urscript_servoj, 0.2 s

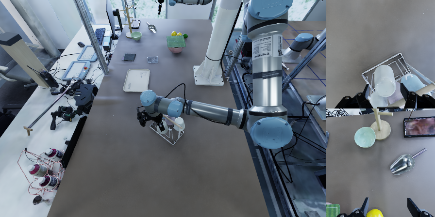R joints 89 -95 100 -81 138 12, 496 -766 245, 15 7 -99, -3 -100 -7, 88. L joints -72 -84 -104 -93 -143 -44, 418 649 171, -15 -11 -98, 40 -92 4, 78. Camera 376 1125 1004, 3 -58 -81, -100 -4 -1
servoj([1.5589, -1.6534, 1.7438, -1.4142, 2.4008, 0.2149]) # right
rq_move(0) # right
servoj([-1.2522, -1.4629, -1.8229, -1.6245, -2.4895, -0.7692]) # left
rq_move(27) # left

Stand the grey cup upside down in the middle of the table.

servoj([-1.2157, -1.4553, -1.7853, -1.7168, -2.4842, -0.8146]) # left
rq_move(29) # left
